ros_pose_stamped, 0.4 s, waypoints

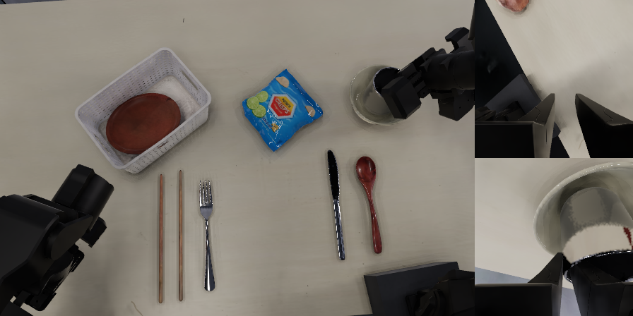R 409 -360 94, 43 24 -87, -50 87 0, 4. L 156 276 145, -10 43 -90, 75 -57 -35, 19. Camera 122 -5 769, 26 -4 -96, -17 -99 0
right_pose: {position: {x: 0.4094, y: -0.3604, z: 0.0936}, orientation: {x: -0.249, y: 0.935, z: 0.063, w: 0.245}}
right_gripper: {position: 0.0039}
left_pose: {position: {x: 0.1557, y: 0.2761, z: 0.1455}, orientation: {x: -0.884, y: -0.410, z: -0.045, w: 0.220}}
left_gripper: {position: 0.0186}

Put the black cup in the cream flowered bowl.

right_pose: {position: {x: 0.4095, y: -0.3604, z: 0.0934}, orientation: {x: -0.249, y: 0.935, z: 0.063, w: 0.245}}
right_gripper: {position: 0.0220}
left_pose: {position: {x: 0.1557, y: 0.2763, z: 0.1455}, orientation: {x: -0.884, y: -0.411, z: -0.045, w: 0.221}}
left_gripper: {position: 0.0192}
